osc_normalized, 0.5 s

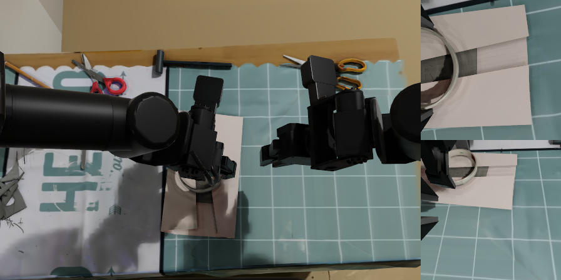R 347 -86 94, 0 43 -90, 0 -90 -43, 19. L 345 42 19, 0 0 -100, -17 -98 0, 88. Camera 160 9 872, 27 2 -96, -1 -100 -2

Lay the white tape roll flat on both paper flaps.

[0.000, 0.000, 0.000, 0.000, 0.000, 0.000, 0.62, 0.000, 0.004, -0.048, 0.000, 0.000, 0.000, -0.31]
